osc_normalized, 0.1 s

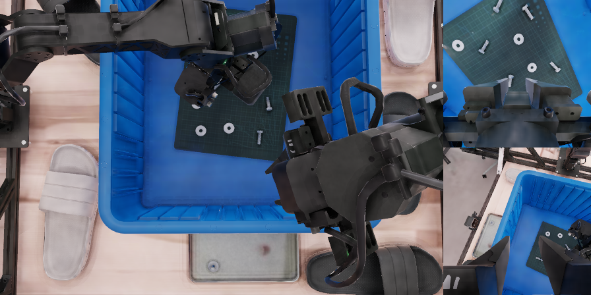R -131 -64 373, -20 59 -78, 96 29 -2, 31. L 78 -1 86, 3 -19 -98, -61 -78 13, 27. Camera -118 -7 861, 6 2 -100, 0 -100 -2

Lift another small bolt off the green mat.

[0.000, 0.000, 0.000, 0.000, 0.000, 0.000, 0.19, 0.032, 0.017, -0.059, 0.066, 0.008, -0.052, 0.30]
